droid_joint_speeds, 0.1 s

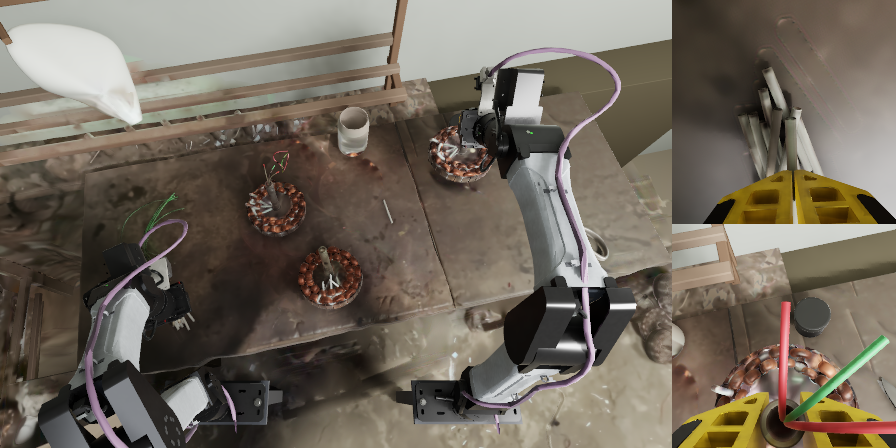R joints -1 103 96 -39 1 0, 497 -263 244, 71 -2 -71, -2 -100 1, 16. L joints 29 75 35 -43 -1 6, 181 352 30, 10 7 -99, 38 -92 -3, 1. Camera 19 3 867, 39 0 -92, 0 -100 -1

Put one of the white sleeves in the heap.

[0.02, 0.00, 0.00, 0.00, 0.05, -0.02, 1.00, 0.00, 0.02, 0.02, -0.02, 0.00, 0.00, 1.00]
